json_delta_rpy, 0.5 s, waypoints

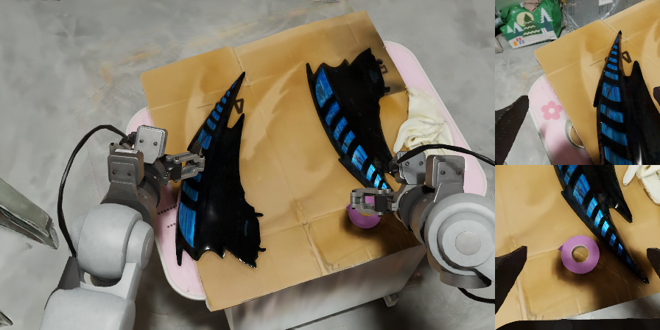R 442 -298 131, 54 -10 -84, -28 -96 -6, 100. L 647 9 150, 73 -38 -57, -47 -88 -1, 100. Camera 111 56 1039, 44 -16 -88, -33 -94 0

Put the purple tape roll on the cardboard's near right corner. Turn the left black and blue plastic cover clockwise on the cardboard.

{"right": {"position": {"x": 10.7, "y": 13.2, "z": -51.7}, "rotation": {"roll": -0.3, "pitch": 11.5, "yaw": -16.2}}, "left": {"position": {"x": 51.4, "y": -96.2, "z": -77.9}, "rotation": {"roll": 3.0, "pitch": 9.9, "yaw": -9.8}}}
